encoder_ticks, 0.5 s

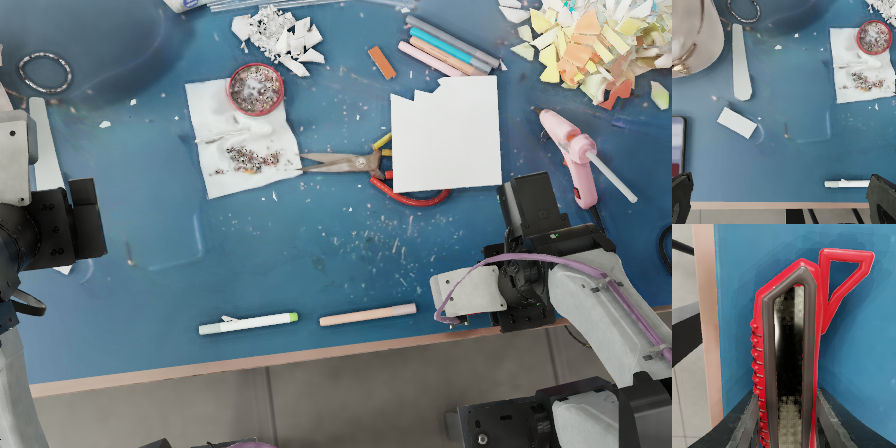R joints 5 77 29 -42 -8 -88, 166 -194 16, -1 14 -99, 100 5 -1, 26. L joints 12 75 91 -79 6 11, 277 269 308, 46 -2 -89, -2 -100 1, 90. Camera 61 23 1056, 21 -3 -98, -14 -99 0
2101,2927,2377,1571,1960,1045,26,2181,2904,3086,1145,2120,2178,90

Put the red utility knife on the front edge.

2101,2886,2416,1489,1960,1045,47,2181,2904,3086,1145,2120,2178,90
